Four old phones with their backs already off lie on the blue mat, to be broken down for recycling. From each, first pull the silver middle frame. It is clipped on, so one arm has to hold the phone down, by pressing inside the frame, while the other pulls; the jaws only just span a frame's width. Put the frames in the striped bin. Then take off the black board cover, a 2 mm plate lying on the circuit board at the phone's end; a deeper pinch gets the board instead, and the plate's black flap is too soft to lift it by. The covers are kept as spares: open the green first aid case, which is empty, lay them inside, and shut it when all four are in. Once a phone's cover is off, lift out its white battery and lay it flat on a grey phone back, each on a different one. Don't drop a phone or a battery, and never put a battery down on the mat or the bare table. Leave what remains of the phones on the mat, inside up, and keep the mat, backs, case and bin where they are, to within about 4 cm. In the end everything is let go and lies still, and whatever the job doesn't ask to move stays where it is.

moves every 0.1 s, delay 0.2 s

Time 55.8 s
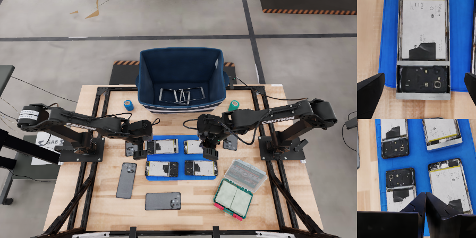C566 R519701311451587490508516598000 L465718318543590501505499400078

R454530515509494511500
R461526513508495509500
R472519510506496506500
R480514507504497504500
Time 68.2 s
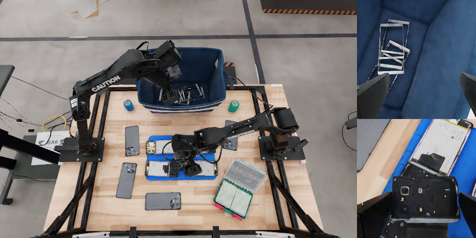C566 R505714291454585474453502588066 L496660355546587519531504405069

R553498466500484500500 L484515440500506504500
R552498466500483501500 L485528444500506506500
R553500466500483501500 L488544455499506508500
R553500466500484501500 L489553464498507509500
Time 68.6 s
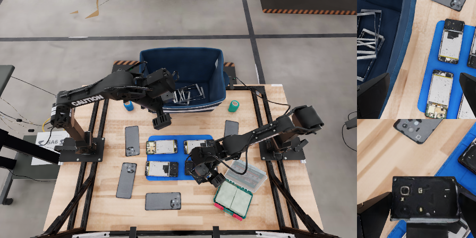C566 R527712277461585464434502575066 L489664330542589515522506403068

R552502467500484500500 L490560476497506510500
R551502468500484500500 L490563482497506510500
R544503473500487500500 L491565490497506510500
R538502476499489501500 L492565495497506510500
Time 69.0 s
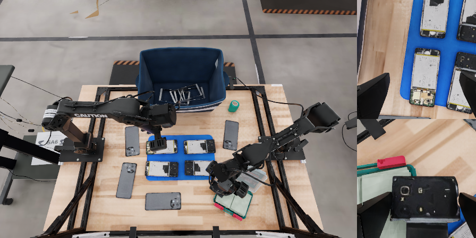C566 R548713263470585456419502558066 L484687319531595509514505401068

R526500483499492501500 L494556499496505508500
R519500487500494500500 L495549502496504506500
R508500494 L497536503497503504500
R502499498 L497527504498502504500
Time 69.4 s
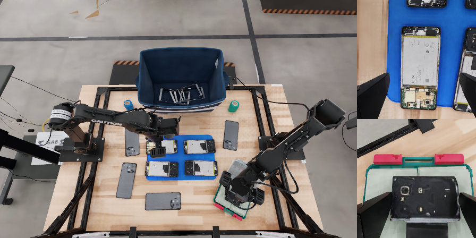C566 R560714256476584452412502547066 L481710317521598502506501400068

L499512502
L500504501
hold
hold
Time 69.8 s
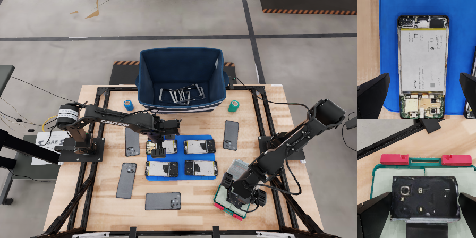C566 R560714255476585452412502547066 L481717318517598500504499400068

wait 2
R500508501 L501509500
R500517503499501501500 L503517500
R501523503 L504524499500501500500
R500524501 L505526499
R500522500 L504521500
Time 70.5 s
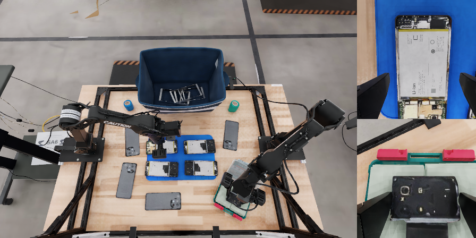C566 R561719256475584452412501548066 L482722318517598500504499400068

R501521500 L503514500
R500518500 L502509500
R500515500 L501507500
R500508500500500500514 L500504500
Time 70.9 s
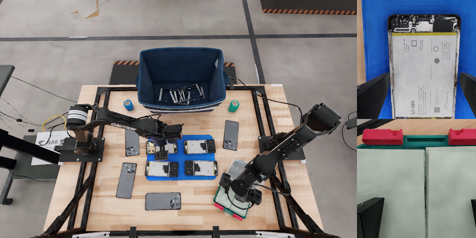C566 R561727257475584452412501548066 L483729318518598500504499400068

R501503500500500500511
R501501500501500500507 L500500500501500500486
L500500500500500500486
L500500499500500500492
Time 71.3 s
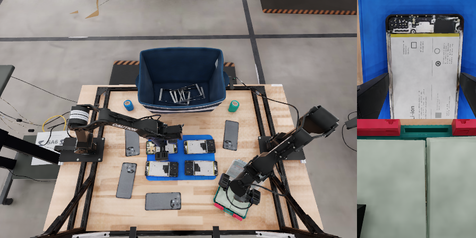C566 R561729257475584452412501548077 L483730319518598500504500400063

L499500500500500500492
L499500501500500500492
L500501500
hold
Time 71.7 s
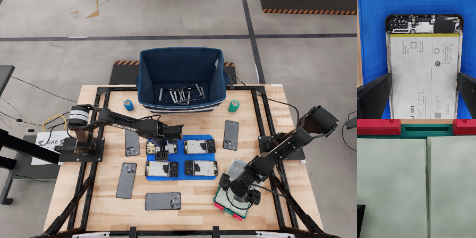C566 R561729257475584452412501548077 L483730318518598500504500400063

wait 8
R500490500 L500489500
R500481500 L499479500
R497466500 L493474502500492499490
R495457502500502500500 L487475504500484499490
R482460509501508497492 L476483505499473500490
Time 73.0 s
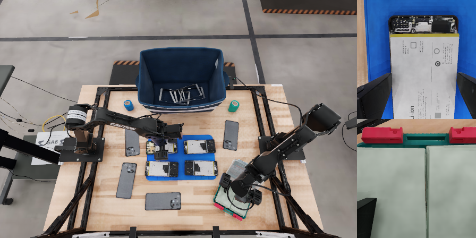C566 R561722257475584452412501548077 L482724318518598500506499400063

R471470515502514494492 L470488507500467500490
R456482523504521493495 L467492507500464499490
R448491526505525491500 L466492508499463499490
R443495529505527490500 L466495507499463499490
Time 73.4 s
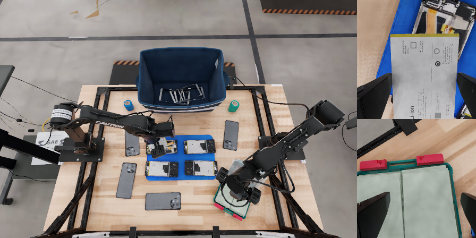C566 R550709261473587459422505562069 L471718321516598508547500412063

R443496529505527490500 L465497507499463500490
R444499529505527490500 L465499507500463500490
R444502529505527490500 L465500508499463500490
R444505529505527491500 L466501508499463499490
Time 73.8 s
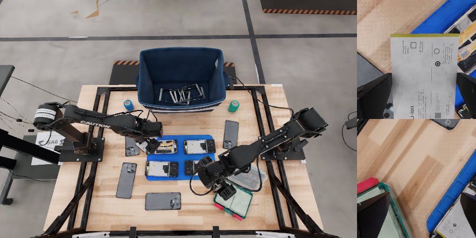C566 R527709273474594478452507587069 L457717323509599514584500447063

R444506529505527491500 L466502507500464499490
R448506527505525491500 L470503506500469500490
R452507525505523491500 L474503505500472499490
R465515518503517494500 L482502504500480499490
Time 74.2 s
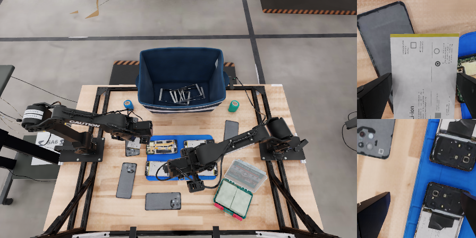C566 R505712285481598494488504599069 L444718326501599517600500493063

R477522511502510497500 L487502503500486499490
R487522504501504499500 L494500502500494500490
R493520501 L498499501
R497510500
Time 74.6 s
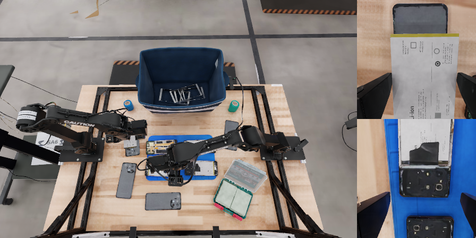C566 R495720290487599500504500600069 L438719327498599517599499514063

R499503500
hold
hold
R499507500 L500507505
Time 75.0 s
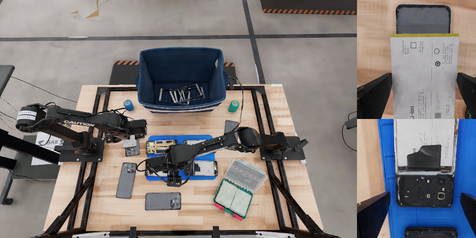C566 R494722290487599500505500600069 L438718327498599517599499514063

R497513500 L499513509500501499490
R497514500 L498520512500502500490
R498513500 L498523512500503500490
R498510500 L499520507
R498507500 L500514502
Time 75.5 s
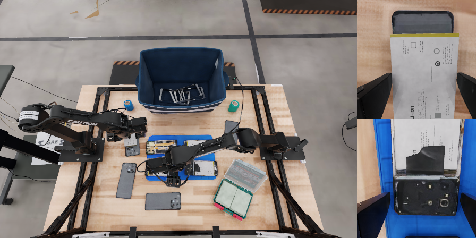C566 R493727290487599500505500600069 L437726332499599517599499512063

R499504500 L501510500
L500508500
R500501500500500500491 L500504500
R500501500500500500491
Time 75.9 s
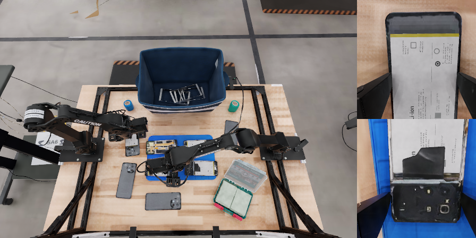C566 R493729290487599500505500600069 L437730332499599517599499511063

R501502500500500499494 L499500500500500500514
R501501500500500499495 L499500500500500500506
R500500500500500500495
R500500500500500500505
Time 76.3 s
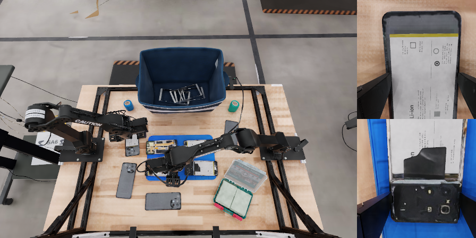C566 R493729290487599500505500600066 L438730332500599517599499511071

hold
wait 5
R500491500 L500491500
R500481500 L500482500
R507474496500496501500 L505474495500505500500
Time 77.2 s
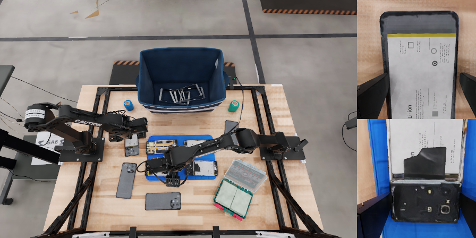C566 R493728290487599501505500600066 L438730332500599517599498511069

R516473493500492501500 L508471491500511500500
R532479485500485501500 L516476483500521500500
R543484480500480500500 L521484478500527500500
R552487476500476500500 L524488473500532500500
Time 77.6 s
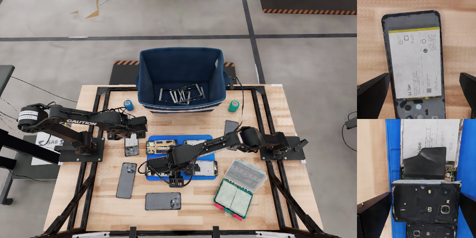C566 R499719288487599499495500600066 L440719329501599517600499496069

R554487475500474501500 L525488473501534500500
R556490475500474501500 L526490472501535500500
R556492475500474501500 L526492472501534500500
R557496475500474500500 L526495471500534499500
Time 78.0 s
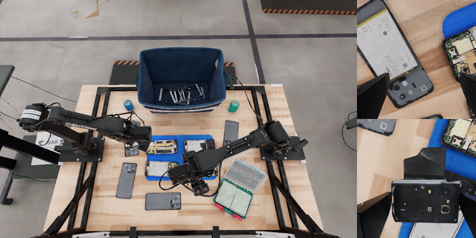C566 R521714278488599494461501592066 L450715318509599515587499451069

R557498474500474500500 L526497471501534499500
R555500475500474501500 L526499470501534500500
R554502476500475501500 L526501471501534500500
R547502479500479501500 L525502471500534500500
